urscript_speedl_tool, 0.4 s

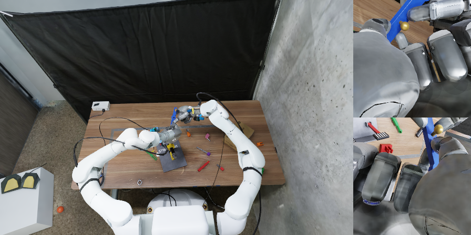R -42 1003 645, -68 51 -53, 14 -61 -78, 5, tips -35 -157 227, -36 -168 228, -13 -144 130, 6 -146 130, 25 -150 123. L -48 1027 620, -6 40 92, 97 23 -4, 13, tips -33 151 233, -34 172 232, -12 143 138, 9 144 134, 28 149 125. Camera 1391, -1 83 56, 100 2 0

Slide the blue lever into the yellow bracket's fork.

speedl(in_tool([0.001, -0.003, 0.000, 0.01, 0.00, 0.00]), a=5) # right
rq_move(255) # right
set_thumb([0.000, 0.000, 0.000]) # right
set_index([0.000, 0.000, 0.000]) # right
set_middle([0.000, 0.000, 0.000]) # right
set_ring([0.000, 0.000, 0.000]) # right
set_little([0.000, 0.000, 0.000]) # right
speedl(in_tool([0.000, 0.000, 0.000, 0.00, 0.00, 0.00]), a=5) # left
rq_move(169) # left
set_thumb([-0.009, -0.019, 0.007]) # left
set_index([-0.006, 0.019, 0.006]) # left
set_middle([0.000, 0.000, 0.000]) # left
set_ring([0.000, 0.000, 0.000]) # left
set_little([0.000, 0.000, 0.000]) # left
